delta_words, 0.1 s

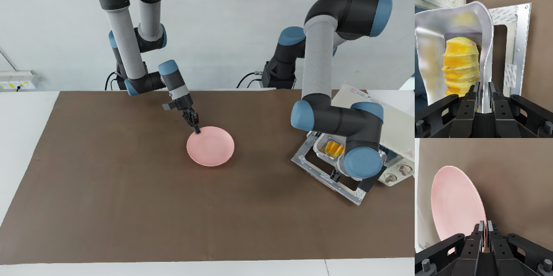R -31 837 607, 41 70 -58, -41 71 57, 4. L 490 750 394, 35 84 42, -55 54 -64, 13. Camera 890, 2 83 56, 100 -2 0

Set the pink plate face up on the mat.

R down 25 away 1 tipaway 0 close 2 L right 34 away 39 tipaway 0
